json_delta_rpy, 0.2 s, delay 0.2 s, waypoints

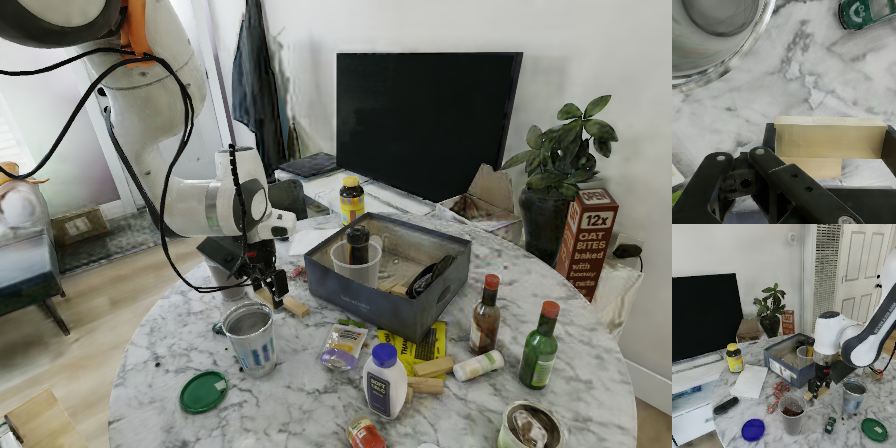R 531 149 69, 1 -1 -100, 9 100 0, 74. Camera 156 -416 590, 65 59 -47, 64 -76 -7

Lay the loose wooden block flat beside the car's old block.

{"arm": {"position": {"x": 21.6, "y": -13.2, "z": -56.0}, "rotation": {"roll": 0.4, "pitch": 1.0, "yaw": 3.1}, "grip": 0.38}}
